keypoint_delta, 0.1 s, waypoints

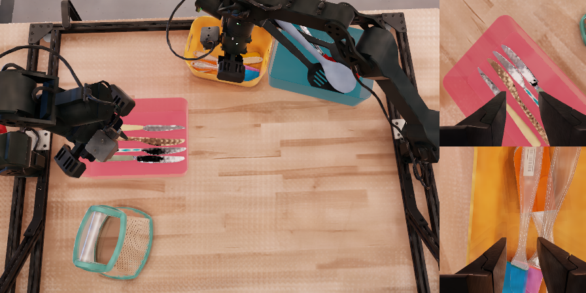R 19 894 472, -18 98 -12, 7 14 99, 22. L -201 748 228, 40 92 1, -62 28 -73, 24. Camera 936, 0 96 28, 100 0 0

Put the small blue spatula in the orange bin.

R510460490500499496500501504 L501499499502500504496503498
